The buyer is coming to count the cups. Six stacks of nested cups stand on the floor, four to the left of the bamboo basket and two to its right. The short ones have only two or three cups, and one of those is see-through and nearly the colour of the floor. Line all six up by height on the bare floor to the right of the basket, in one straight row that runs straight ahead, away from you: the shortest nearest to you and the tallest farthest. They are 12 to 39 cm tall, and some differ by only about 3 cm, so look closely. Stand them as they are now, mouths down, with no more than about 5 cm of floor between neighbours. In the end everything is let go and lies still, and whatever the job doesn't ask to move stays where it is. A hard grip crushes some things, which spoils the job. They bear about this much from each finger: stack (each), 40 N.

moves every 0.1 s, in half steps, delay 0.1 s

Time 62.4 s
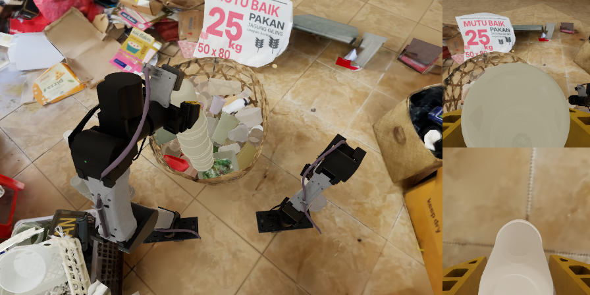C562 R605768356523590537585500447065 L480615344550544575584498446065

R497500496 L615508402500572504500
L596516395500574504500
L581524389502578505500
L561554390503578506500
L546578391504578505500
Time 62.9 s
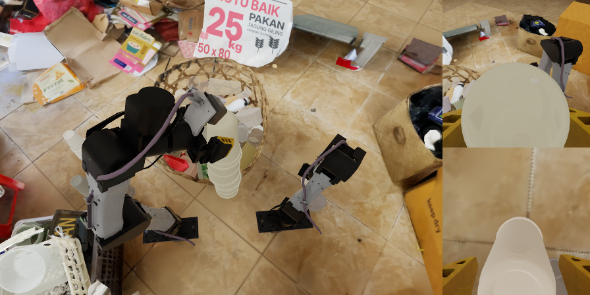C562 R604768355522590536585500447074 L503617323581545538544497410065

L529610391504578505500
R503496504 L520626389503580504500
R503496504 L513640389504582502500
R504496505 L512646388504582502500
R504496505 L508648391504582500500
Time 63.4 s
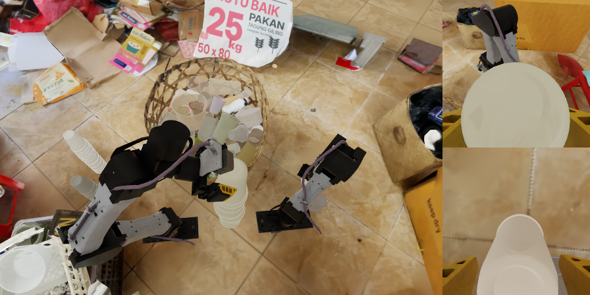C562 R604768355522591535585500447074 L508641302589545496497497400065

R504496505 L504648394503580499500
R504496505 L499650400504578497500
R504496505 L495652402504578497500
R504496505 L491652407502576496500
R503496504 L486652411503572495500
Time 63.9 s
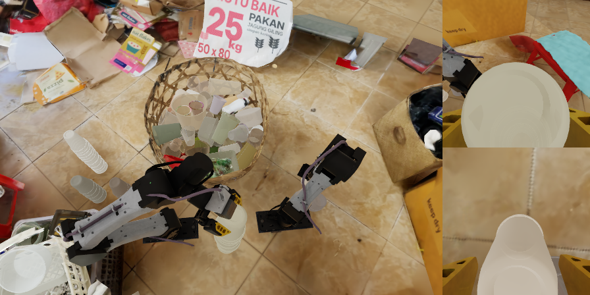C562 R604768355522591535585500447074 L509673283576546454450496413065

R503498504 L485644426501562494500
R504498502 L483636441501552494500
L500602457500536496500
L513574466498524499500
L508542477496514503500
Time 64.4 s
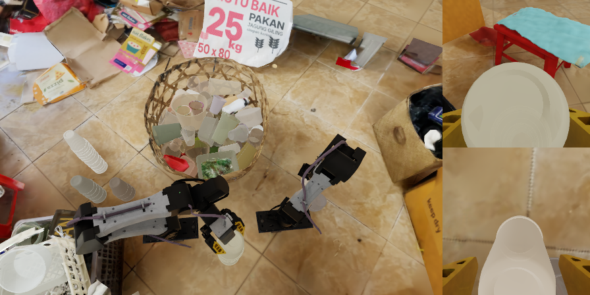C562 R604768355522591536585500447074 L509699272559544433425501434065

L497528485496508507500
L492518489496504507500
L493516492496504507500
L493516492496504507500
L492516494496504507500
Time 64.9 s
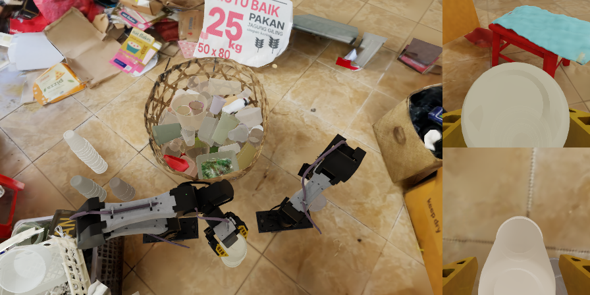C562 R604768355522591536585500447074 L511702270557544431422501437065

L492512494496504507500
L494508494
L496504495
hold
hold
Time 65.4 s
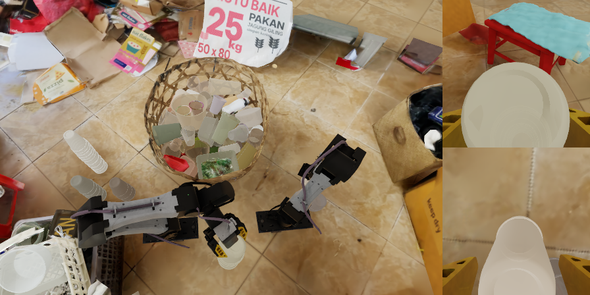C562 R604768355522591536585500447074 L510703269555545429422497438065

hold
hold
L500512500
L500526500
L502530501
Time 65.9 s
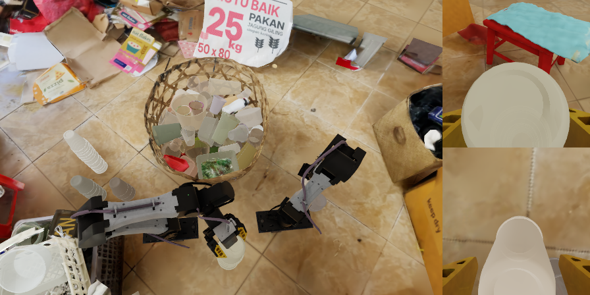C562 R604768355522591536585500447074 L509705269554545429421497438065

L502524501
L501518503
L502518505
L504518502505496503500
L505516498505494503500
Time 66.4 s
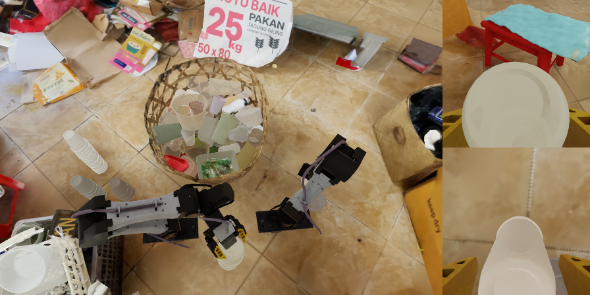C562 R604768355522591536585500447075 L509706268554542427420498440065

L506516501504494505529
L505514507506492506529
L505512512506490506516
L505510512506490506500
L505510512506490506500
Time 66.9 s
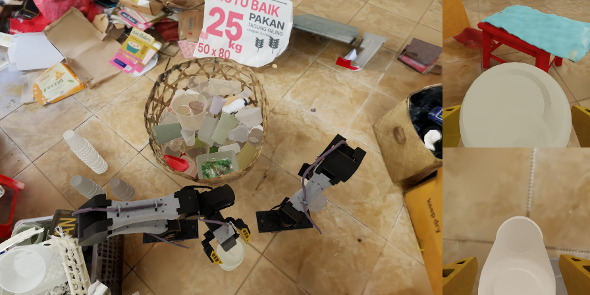C562 R604768355522591536585500447075 L509707267553542426419498441093

L505510512506492506500
L505510512504492505500
L505508512505492503500
L506508510505492503500
L504506509504494502500
L503502506
hold
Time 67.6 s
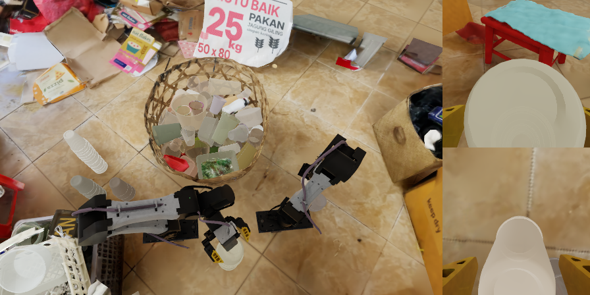C562 R604768355522591536585500447075 L510708268554544428421498439093

hold
hold
R499488497 L497486501
R500474496 L492474502
R501440494 L488440510
R500416491 L491400520502500492500
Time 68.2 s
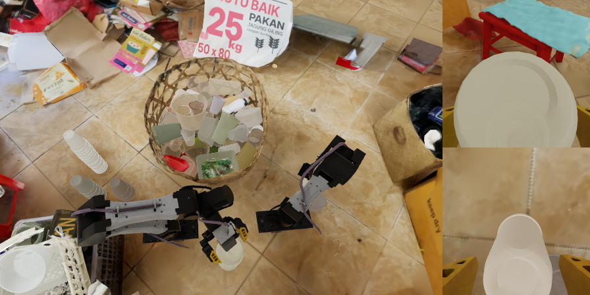C562 R603765354521591535585500447075 L507708268552547429422492438093

R499404493505498496500 L497382528505500482500
R498406499506496494500 L495386527507500479500
R464420495502490496520 L486418547511484483500
R434430492498484499520 L480442568515468488500
R398432487496474503510 L469466597519446494500
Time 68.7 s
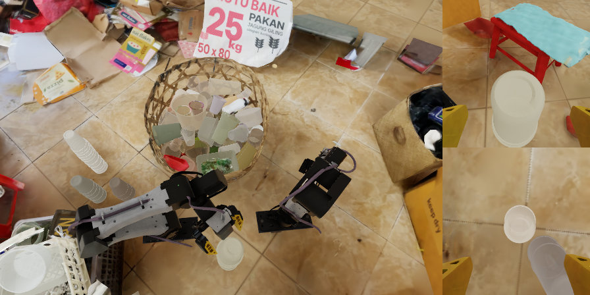C562 R598746350520592534587500450089 L503693275558549435430490430093

R379434481495470502500 L464480619522434501500
R373432476496464500500 L458492631525426509500
R375430472497464501500 L451498635527426512500
R380428470500460500500 L439504633524426515500
R382426467501458498500 L428506627520426517500
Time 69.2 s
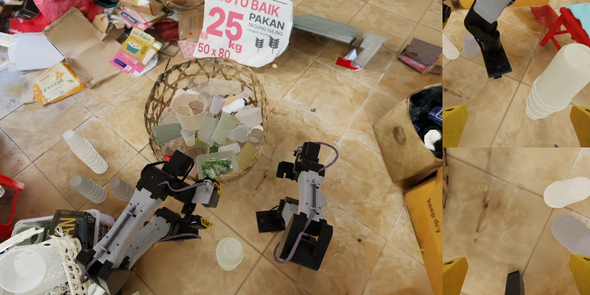C562 R569732343506595532598500480093 L494693300578559478479491403093

R390430464503458499500 L417504619516426517500
R400434463503460499500 L408504610510424519500
R408438465504464500500 L393504604504422518500
R411440467508466502500 L383502601503420515500
R417440465512468504500 L366502599501420512500
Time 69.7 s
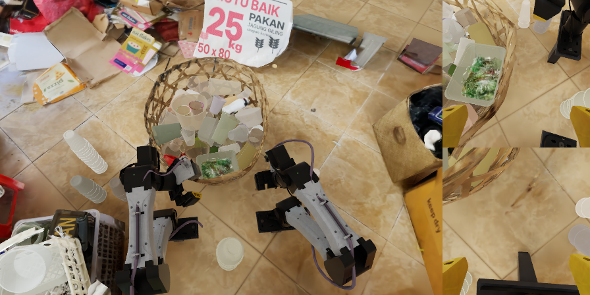C562 R544718332492594532597500525093 L475696324568568527540496409093

R421442461516468504500 L357502591497420510500
R424440455519466508500 L349502585497422505500
R427440454522466509500 L343500578496424503500
R431438450527464514500 L341498570496426498500
R434438445529462518500 L339498564497428496500
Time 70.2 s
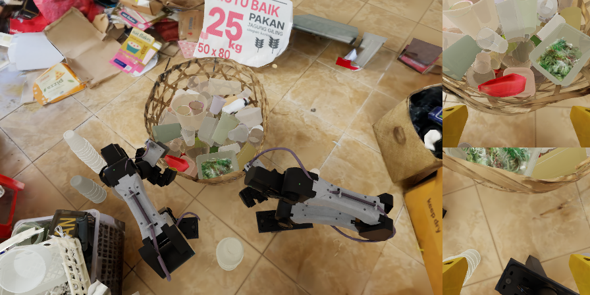C562 R526705319471590534579502561093 L444699343538571559583501445093

R439434436530460525500 L338498559497430494500
R441430432531456530500 L337496556498432495500
R447428425531454539500 L333498554499432493500
R453430418530452545500 L331500551502432492500
R459444402528452553500 L328502547502432492500
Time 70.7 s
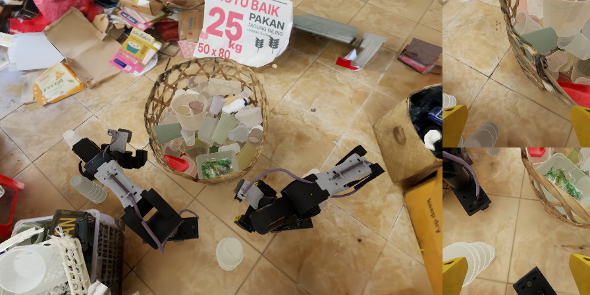C562 R515692300441576527543502590093 L410702356509570571599501487093

R462458387523452560500 L326504546505430491500
R471482383517462561500 L324506545506430494500
R484510394517472557500 L323508544506430494500
R491518427517486545500 L321512543507428495500
R493518458515494535500 L317514541510426498500
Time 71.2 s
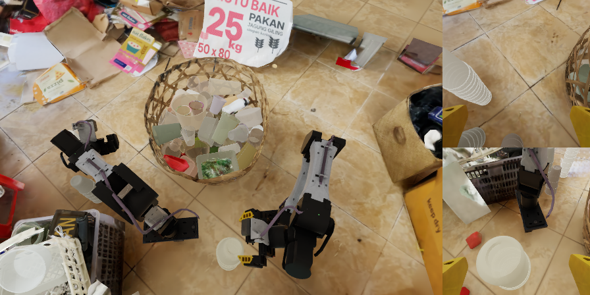C562 R511687273413550502504504600093 L376705368479566572596501528093

R491508486509502525500 L329516536510430498500
R494506499509504516500 L341518531509434500500
R495506504509504509500 L378514521508448502500
R496508503508504506500 L409508513505462503500
R497510501508504506500 L445500505504476502500
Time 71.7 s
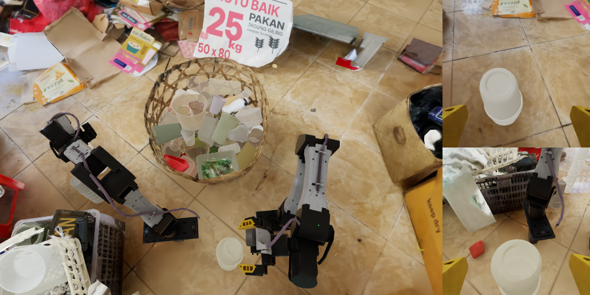C562 R511688270408540501502503600093 L348710376453562563579499561093

R497510501508504506500 L463492505503486504500
R497508501507502504500 L475490505503492504500
R497504501 L478492507500494504500
L481492506
L481494506
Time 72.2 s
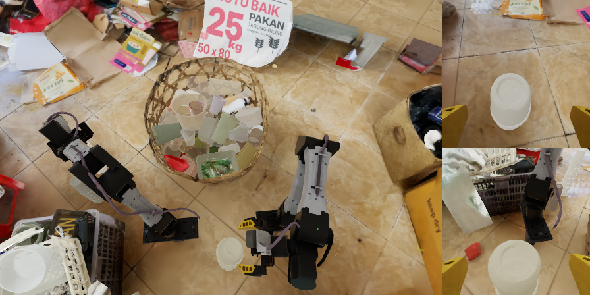C562 R511689270408538503503500600093 L344711376449561560575498566093

L485496503
L490500502
L496500503
hold
hold
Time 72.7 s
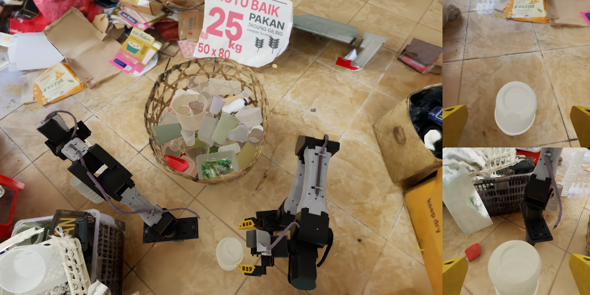C562 R510689270407538503503500600093 L342710377447561559574499567093

hold
hold
hold
R498508499 L500508500
R496514498 L497514501
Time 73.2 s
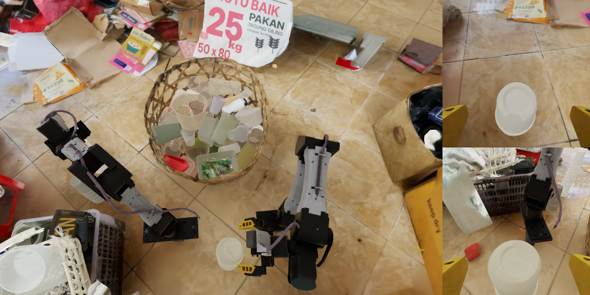C562 R510689270407538503503499600093 L342710377446561559574500568093

R493530501 L493530505501502498495
R487542502 L491544509501502498495
R485556503 L493554510501502498490
R484562501505498496500 L494558508499500497492
R487554502506496497500 L500554504
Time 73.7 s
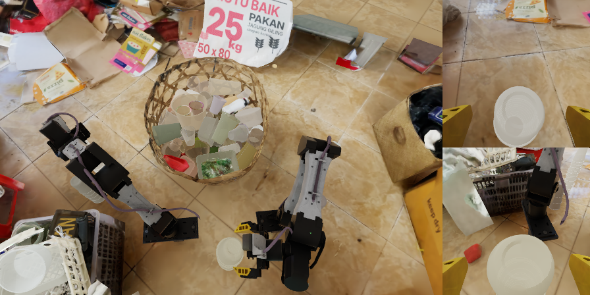C562 R508697268407536504504501600093 L339715379446559559574500568083

R490546502507496495500 L504552502
R493532501505496496500 L504544500
R496522500503496495500 L505540498
R498514499 L506536497
R499510497 L507532495
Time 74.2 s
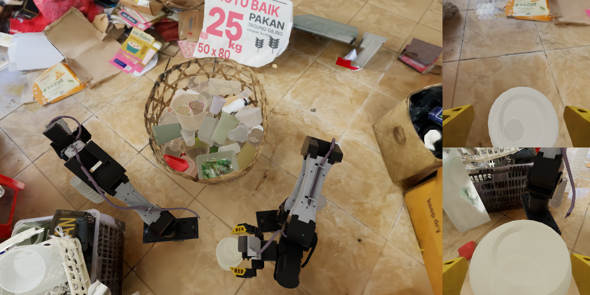C562 R506704269407537504504499600093 L337721380446559559574500568082

R499506497499498497495 L510526494497502496495
R500504500498498499495 L510522494497502496495
R500502500496498498490 L510520494497502496490
R500500500496500498490 L512520495497502496490
R500500500496500498490 L512520495497502496490
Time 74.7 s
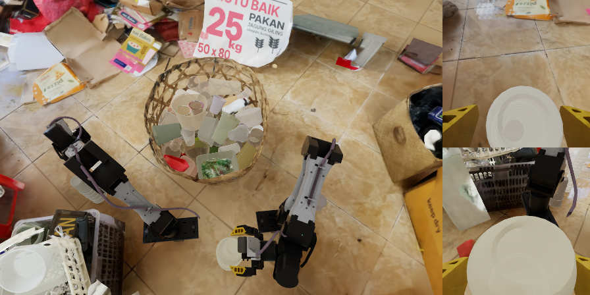C562 R505705269407537504503498600084 L337722380446559559574500568071

R501500498496500498490 L510520494497500496490
R501498498496500498490 L510518494497500496490
R500498500496500498490 L506512497499500497490
R500498500496500498490 L503506499500500500490
R501498498498500499490 L503504499500500500490
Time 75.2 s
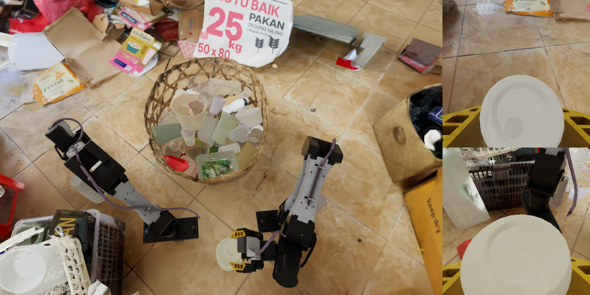C562 R505706269407537504503498600067 L338724379446560559574499568055

R502498496498498499490 L501504498498500499495
R500498496498498499495 L501504498499500497495
R500498496498498499495 L501504498499500497495
R500482496498498499495 L503486499498500499505
R499464497498500499505 L503468499
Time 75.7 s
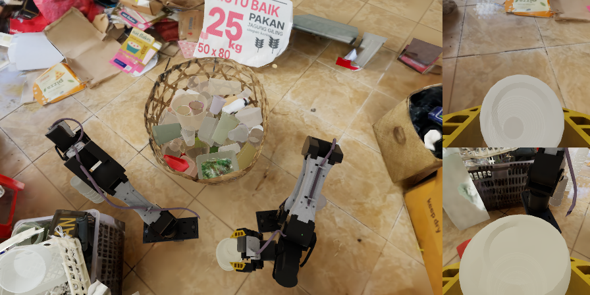C562 R505706269408538504503498600066 L338724379446560559574499568055

R496416507497502501500 L518424496500502500500
R489370517495508504500 L530378491502504501500
R482336534490516510500 L550342486506506506500
R478332550491518513500 L560306493512510515500
R482372547496516512500 L552310505517510523500
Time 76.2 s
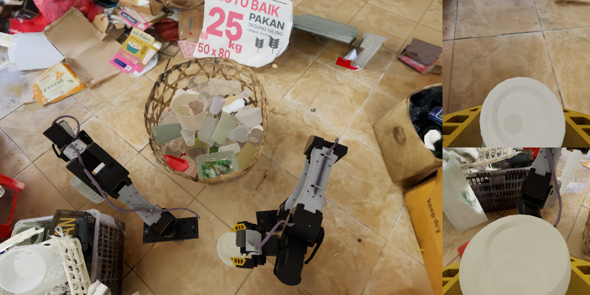C562 R505688273409542507506497600066 L345719374453570554574497568055

R488408536500512509500 L545342508517510520500
R493446521503506506500 L528402508512508515500
R494470511503504506500 L515438506509506509500
R494480506502504505500 L510446507509506509500
R494480506502504505500 L510446507509506509500
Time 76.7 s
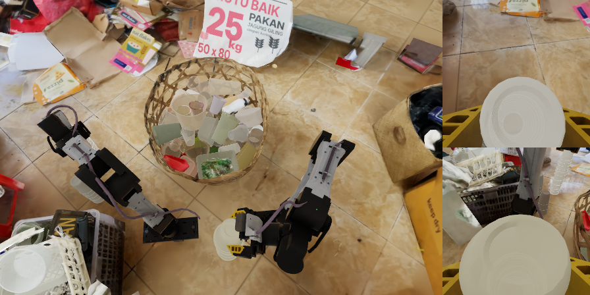C562 R504676278409540510511500599066 L351703374451565558575498566055

R494480506502504505500 L510446507509506509500
R494480506503504506500 L508446506509506509500
R495482504503504506500 L508448506508504511500
R497486505502504505500 L505460507505504507500
R497490505 L502476505503502506500
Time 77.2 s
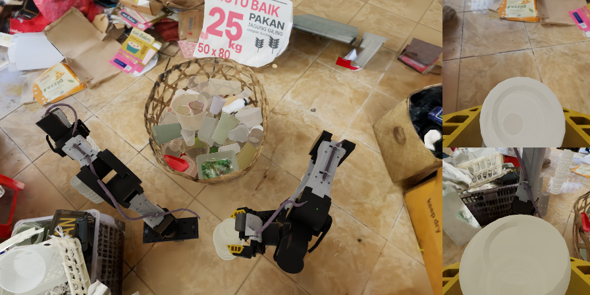C562 R503674278409539510511500599066 L352698374450562560576498565055

R498492504 L497490505
R499496502 L496494503
L496494503
L495494502
L496494503
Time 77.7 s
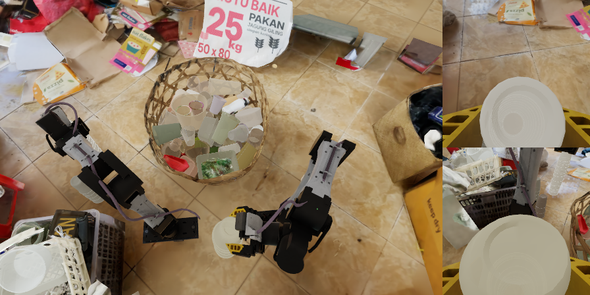C562 R503673279408538512513499599066 L352697375450561561577499564055

L497496501
L497496501
L496496500
L496498500
L496498500
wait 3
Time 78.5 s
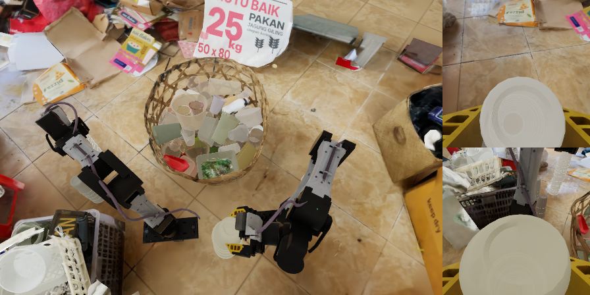C562 R503673279408538512513499599066 L352696375450560562577499564055

hold
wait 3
R498486508500502500500 L509492496
R499474515500504500500 L519482494498502499500
R496436537500510500500 L546452486498506499500
R495410552504514497500 L571416481502508501500
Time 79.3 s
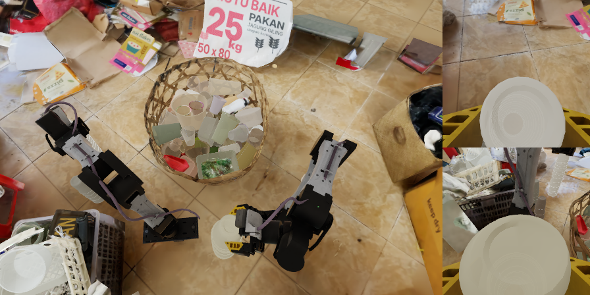C562 R503670280408537514515501599066 L353697374451563561577498564055

R492382566504520497500 L595376475506510506500
R492370570505520496500 L608360471507512508500
R493368573507522495500 L614364468505512507500
R496370572506520492500 L615374466504512505500
R496378572507520490500 L616384464503512504500
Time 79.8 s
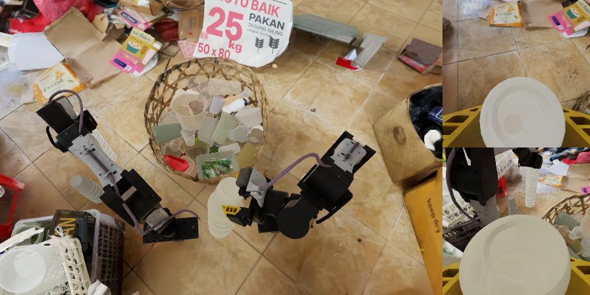C562 R503641298412535532535504593066 L374674368455562564582499558055

R496382572507520490500 L614390463503512504500
R500404577506524489500 L615392462504514502500
R501422580506526489500 L615396459504514502500
R516454601504536488500 L617402458504514502500
R529476620502544488500 L620406457504516500500
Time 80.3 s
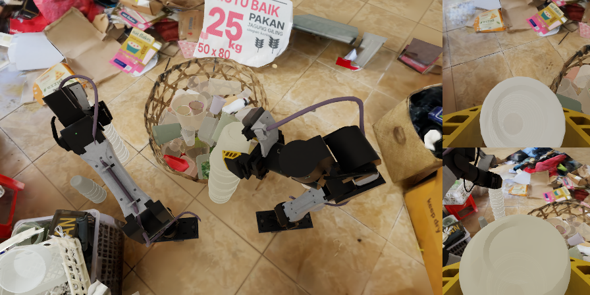C562 R506614320425534557561504579066 L400650360463561570588500547055

R554496624501546485500 L627420461503520499500
R566504619499544486500 L631430463503524499500
R573508609496540486500 L639458467502534496500
R575506606496536491500 L642480471500538496500
R576506604495532493500 L647500474497544496500
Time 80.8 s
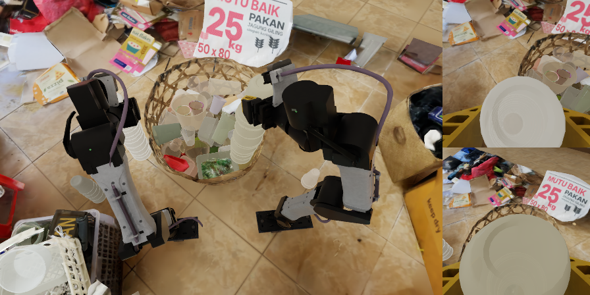C562 R524611350463536586592501539066 L432632352481559579597501522055

R577510606494528494500 L646508473496548495500
R578514609494522494500 L641514468495548497500
R578516614493516496500 L639516465494550499500
R580522615493510496500 L634516451494552499500
R582522618494506499500 L628518441493554501500
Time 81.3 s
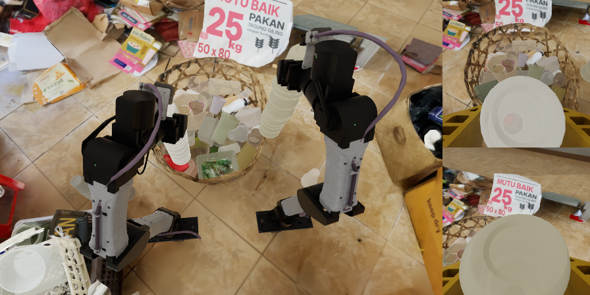C562 R550610374499537593600500502066 L468631344522558578596500473055

R582526618496500500500 L620516423495556502500
R582534623496496500500 L615514411496560503500
R571554626496488500500 L602516398496558503500
R560572627495484502500 L592520390495554504500
R547600625492480502500 L568540405497536505500
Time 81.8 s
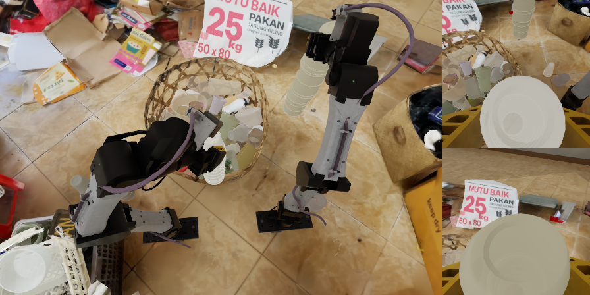C562 R575614399512535593599499487066 L496631322559558556568500427055

R541626628489478503500 L550558422497518505500
R539642627487478502500 L533604450498496508500
R536650623486478504500 L523634465499482506500
R534654615486478504500 L511662483501470507500
R531654612489478503500 L505670491503464504500
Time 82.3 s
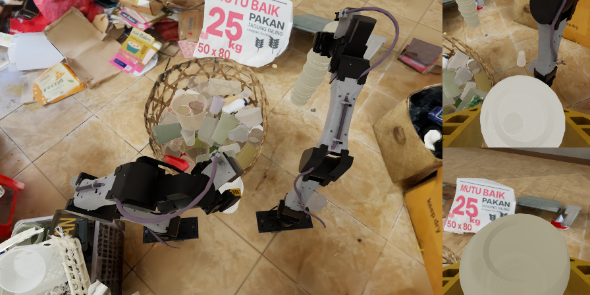C562 R589634425510535593600498490066 L506647303569560541552499414055

R532658605491480504500 L498674499504462502500
R532662603491480504500 L496674500504462502500
R531670596488482505500 L492674502504462500500
R530674593488482505500 L490676502504464497500
R527676587490484506500 L485676503504466497500
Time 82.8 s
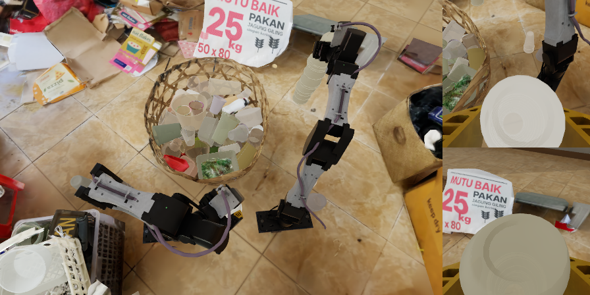C562 R600661448506535593600498494066 L507681298561561550563501423055

R526676584491484504500 L479674505505468498500
R517662566494484503500 L480660508507472499500
R510644550496484503500 L480650512509474500500
R498598529501484503500 L492614519511480501500
R489570512501486503500 L505582525511484501500
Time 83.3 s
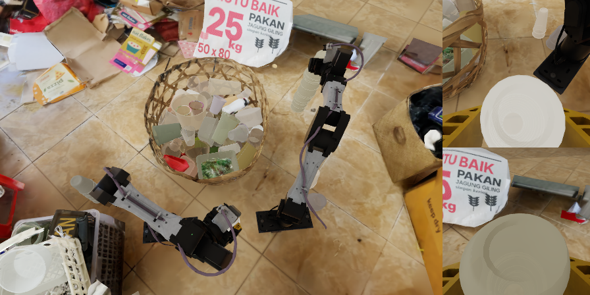C562 R608694463505539592600499496066 L507713295555562556573498432055

R483548502498486504500 L499546527512490502500
R481544497494486503500 L483532532516492508500
R481544497493486505500 L477526531517494511500
R481544497493486505500 L478524529515494510500
R481544497493488505500 L478524529515494510500
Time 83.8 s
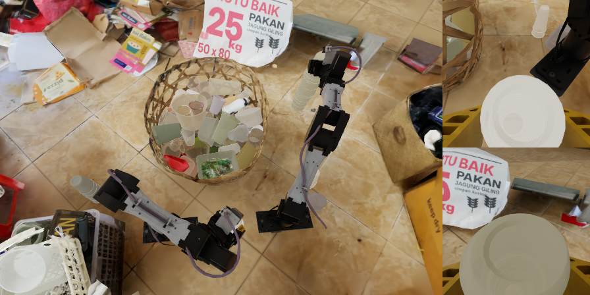C562 R609696464504536593600498496066 L510718294555561557575494434055

R482544495493488505500 L479524527515496510500
R484540496493490505500 L482518522513496509500
R489526499496492503500 L491508513509498505500
R494510499 L496502507
L495502504
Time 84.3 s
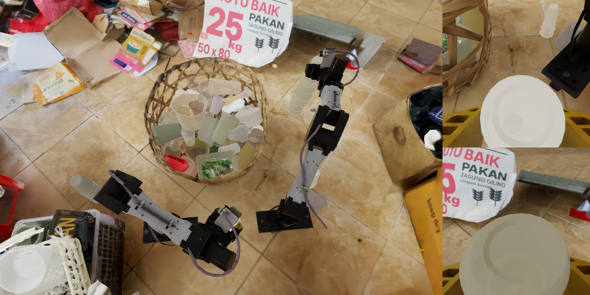C562 R606702464499539592600500501066 L508721297552559562576500435055

R500494500 L496502503
R503492499
R502492501
R502492501
R500494500
R500494500
R500494500
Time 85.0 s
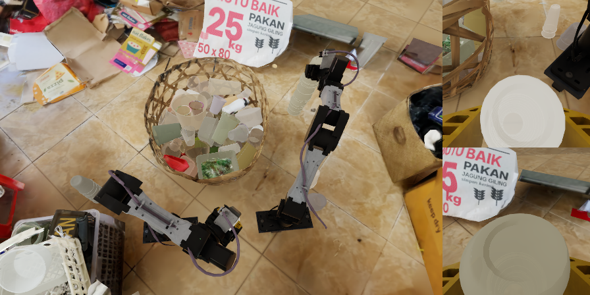C562 R606702464498539592600500502066 L507721298551559562576502435055

R501496498
R500496500
R500510500 L501514498
R500522500 L501526498
R501528498 L501530498
R501530498 L501526498
R500522500 L501518498
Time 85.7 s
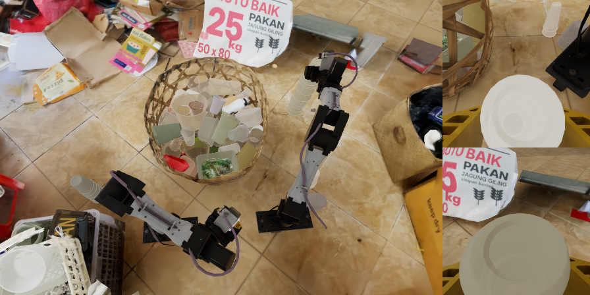C562 R606704463498538592600500502066 L507723298552558563576502436055

R502516501 L497518496
R496516495 L492518498494500503500
R487514491 L488518501494500503500
R489510492497500501529 L488516501494500503527
R491496495497502501529 L489512499494500503527
